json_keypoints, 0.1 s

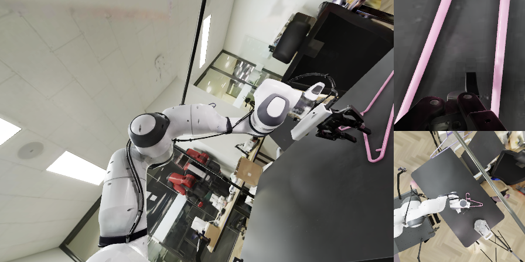R 601 -235 24, -3 0 -100, 12 99 -1, 38. Camera 24 -481 378, 68 71 19, 47 -23 -85
{"arm": {"points": [604.7, -234.6, 143.5, 597.7, -263.4, 23.7, 604.7, -206.1, 23.4]}}

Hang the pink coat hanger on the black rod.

{"arm": {"points": [609.8, -236.8, 134.5, 605.8, -265.4, 14.5, 613.4, -207.5, 14.6]}}
